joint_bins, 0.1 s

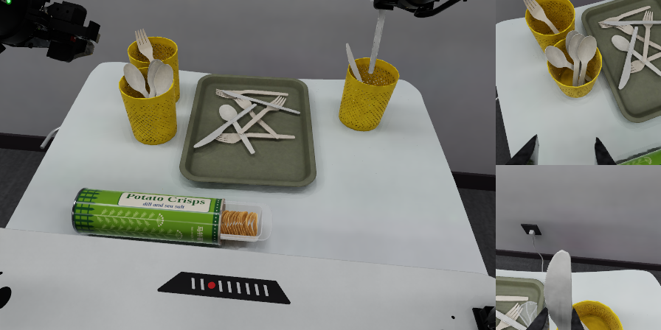R joints 13 89 60 -4 3 7, 452 -213 240, 81 13 -57, 10 -99 -8, 15. L joints -19 51 44 -37 -1 0, 263 209 246, 64 -23 -73, -34 -94 0, 35. Camera -166 -13 507, 68 0 -73, 4 -100 3

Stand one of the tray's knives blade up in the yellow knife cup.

126 130 124 136 127 122 0 128 128 128 128 128 128 104
